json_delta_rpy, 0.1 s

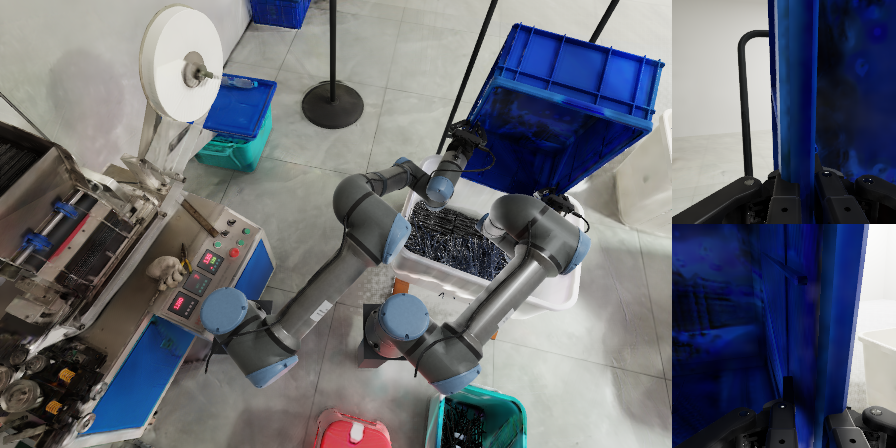R 541 -871 705, 84 -53 -4, -53 -84 -3, 14. L 655 -499 922, 88 -46 13, -47 -88 -2, 7. Camera -197 -46 1778, 46 0 -89, 3 -100 2

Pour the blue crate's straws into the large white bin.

{"right": {"position": {"x": -0.8, "y": 3.6, "z": 0.8}, "rotation": {"roll": 0.2, "pitch": 1.1, "yaw": 0.1}, "grip": 0.00}, "left": {"position": {"x": 2.9, "y": 2.6, "z": 1.2}, "rotation": {"roll": 0.4, "pitch": 1.0, "yaw": -0.1}, "grip": 0.00}}
